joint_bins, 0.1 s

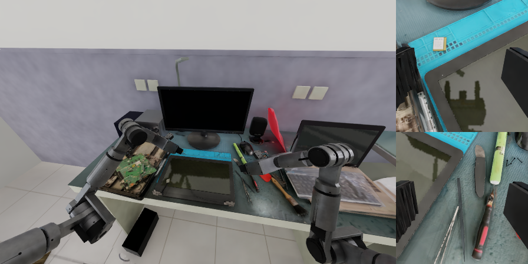R joints 149 -89 -71 -117 7 117 -7, 617 -230 117, 59 22 -78, 34 -94 0, 72. L joints 14 93 -77 -81 -15 92 -9, 742 122 115, 51 -38 -77, -61 -79 -1, 72. Base. Camera 210 1 578, 83 0 -56, 0 -100 0

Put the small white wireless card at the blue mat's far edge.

128 128 128 128 128 128 128 252 128 128 128 128 128 128 128 255 132 127 128
